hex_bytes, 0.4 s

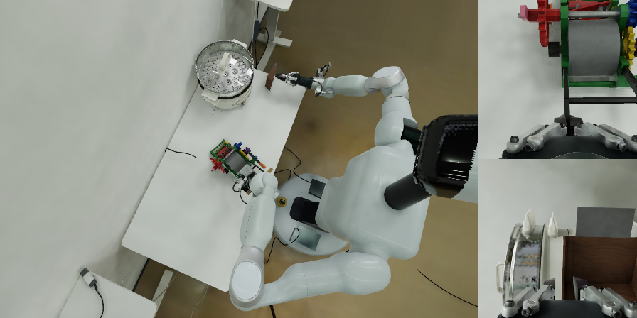R 207 1230 762, -97 1 25, 1 100 -1, 24. L 30 1197 167, -20 96 18, 72 2 70, 6. Camera 1336, 0 97 23, 100 0 0

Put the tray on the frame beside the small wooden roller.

8197F88C180D80F806BCE800800800800800800FFF
